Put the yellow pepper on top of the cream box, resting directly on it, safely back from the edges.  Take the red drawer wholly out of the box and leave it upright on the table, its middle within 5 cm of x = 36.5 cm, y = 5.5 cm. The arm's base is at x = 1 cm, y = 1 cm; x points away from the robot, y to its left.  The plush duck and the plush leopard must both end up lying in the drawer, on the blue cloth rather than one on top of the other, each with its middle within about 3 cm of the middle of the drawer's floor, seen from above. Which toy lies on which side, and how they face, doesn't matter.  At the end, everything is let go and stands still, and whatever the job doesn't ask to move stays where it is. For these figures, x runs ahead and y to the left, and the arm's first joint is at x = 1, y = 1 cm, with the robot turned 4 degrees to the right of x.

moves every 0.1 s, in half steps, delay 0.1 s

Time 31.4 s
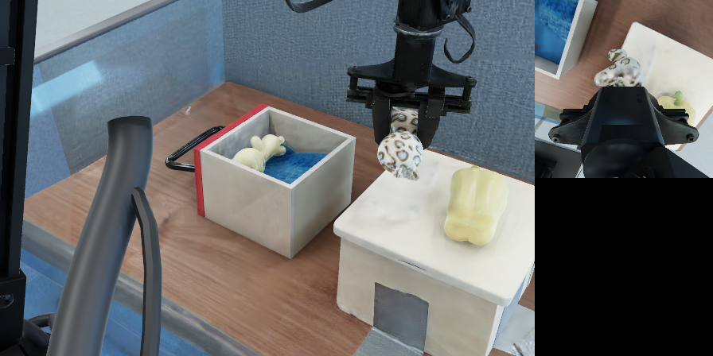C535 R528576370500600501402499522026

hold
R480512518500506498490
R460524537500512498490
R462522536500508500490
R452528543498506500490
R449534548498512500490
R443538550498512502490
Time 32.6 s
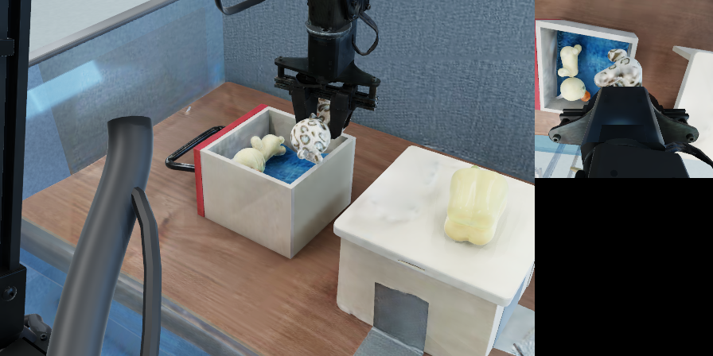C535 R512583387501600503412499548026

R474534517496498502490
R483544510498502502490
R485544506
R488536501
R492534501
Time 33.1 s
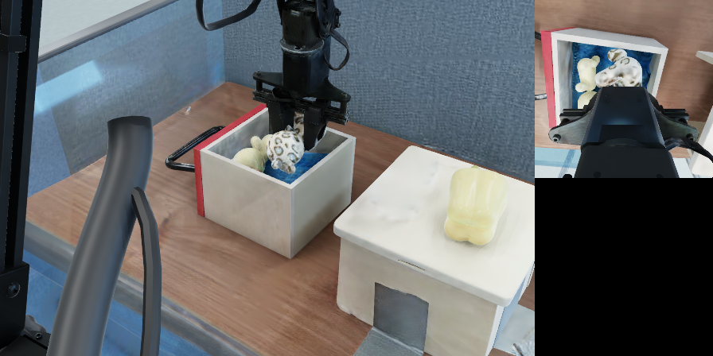C535 R508589391501600503413499550026

R492532499
R494530499
R494526499
R494520501
R496510500498500500514
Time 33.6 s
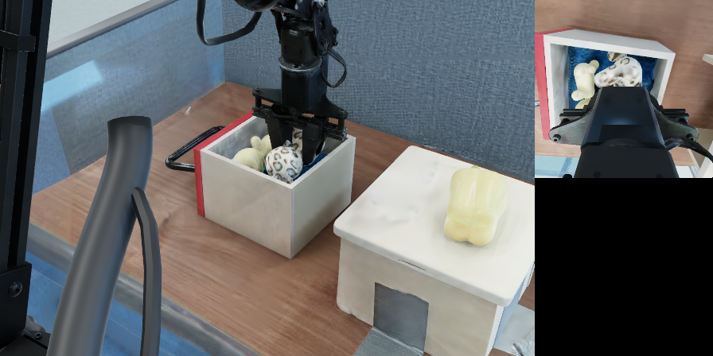C535 R508593391501600503413499550026

R500500500498500500513
R498500500500498500510
R496504500
R496506500
R498506498
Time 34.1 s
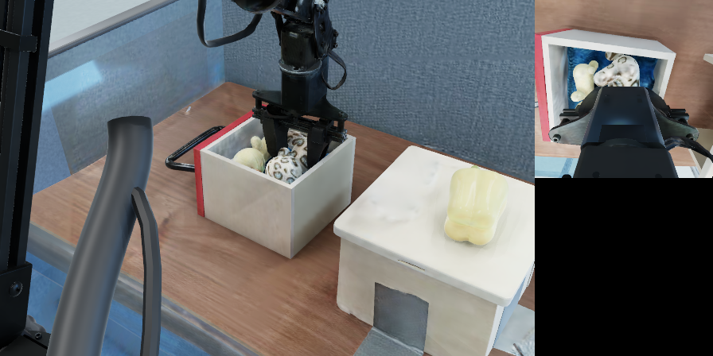C535 R508594391501600502414499550037

R498506498
R498504500
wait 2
R500476498
R502450500500502500500
R500424500
R502400504
R504408504
R504424502
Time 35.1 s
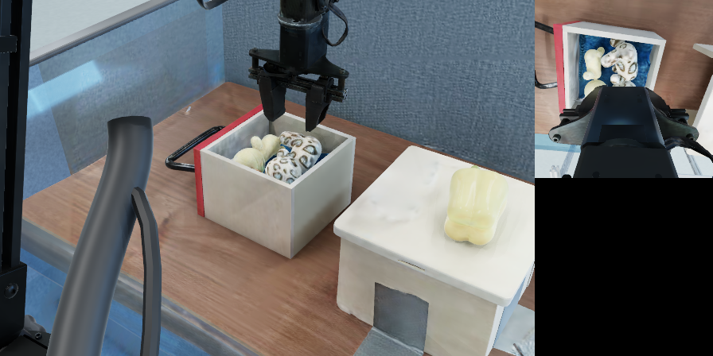C535 R507580391499600500413499550037

R502458502
R504482502
R502494500
R502496500
R502496500
R502496500
hold
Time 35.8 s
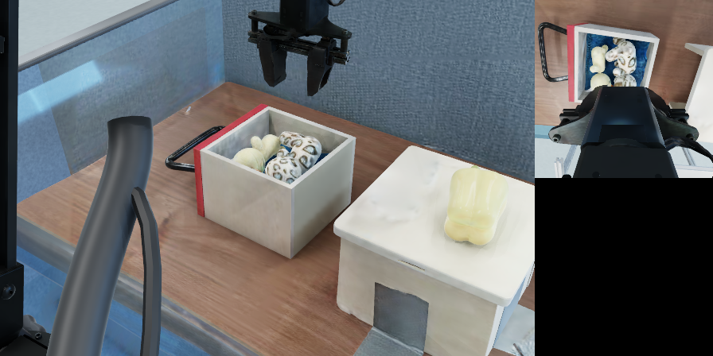C535 R507573391500600502413499550037

hold
hold
hold
hold
hold
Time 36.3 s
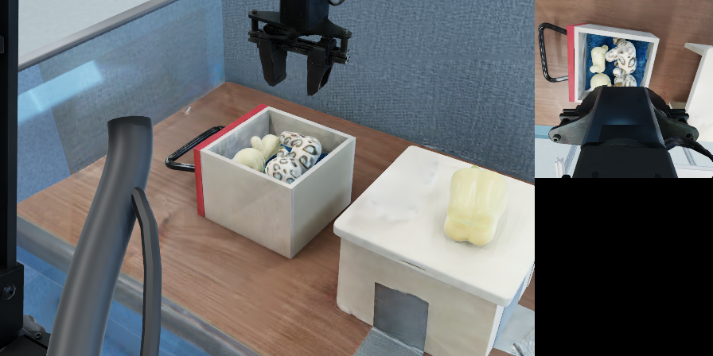C535 R507573391500600502413499550037

hold
hold
hold
hold
hold
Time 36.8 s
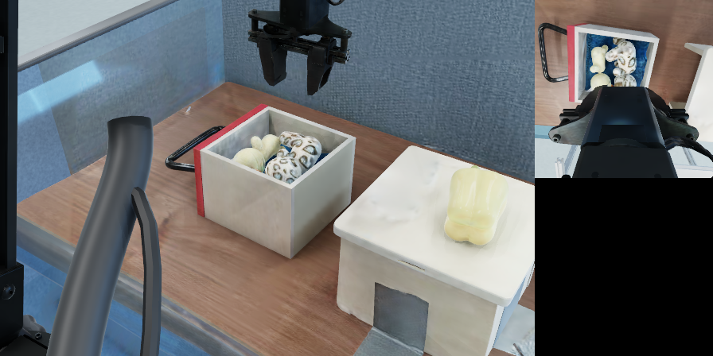C535 R507573391500600502413499550037

hold
hold
hold
hold
hold
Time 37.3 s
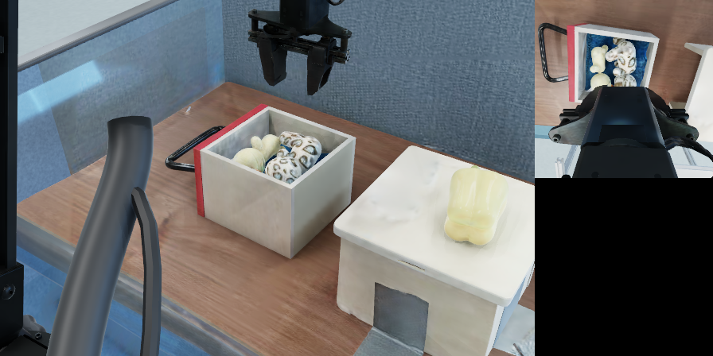C535 R507573391500600502413499550037

done
